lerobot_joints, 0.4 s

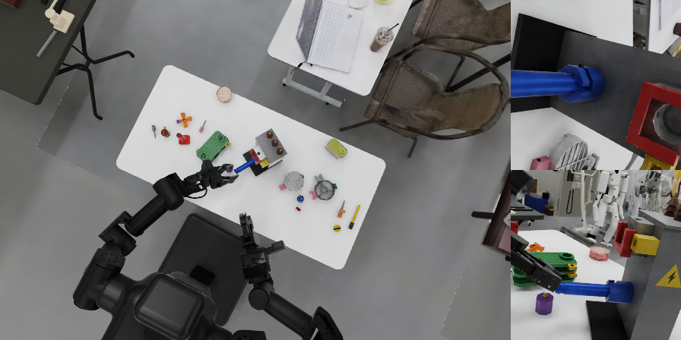R joints -40 -66 103 -142 -115 -45 -10, 336 -73 213, 72 60 -35, -12 -39 -91, 49. L joints -1 21 -19 -102 32 36 -11, 483 67 90, 65 -61 -45, -53 -79 31, 49. Camera 423 -72 1383, 9 4 -100, 45 -89 0
{"right_j1.pos": -39.5, "right_j2.pos": -66.0, "right_j3.pos": 103.0, "right_j4.pos": -142.3, "right_j5.pos": -115.5, "right_j6.pos": -45.0, "right_j7.pos": -9.7, "right_grip.pos": 46, "left_j1.pos": -0.7, "left_j2.pos": 20.9, "left_j3.pos": -19.3, "left_j4.pos": -102.4, "left_j5.pos": 31.9, "left_j6.pos": 35.9, "left_j7.pos": -11.2, "left_grip.pos": 46}

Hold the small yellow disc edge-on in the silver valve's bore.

{"right_j1.pos": -46.0, "right_j2.pos": -79.8, "right_j3.pos": 102.3, "right_j4.pos": -142.7, "right_j5.pos": -119.5, "right_j6.pos": -27.3, "right_j7.pos": -7.8, "right_grip.pos": 46, "left_j1.pos": 1.3, "left_j2.pos": 24.8, "left_j3.pos": -17.3, "left_j4.pos": -112.0, "left_j5.pos": 36.4, "left_j6.pos": 43.3, "left_j7.pos": -11.9, "left_grip.pos": 46}
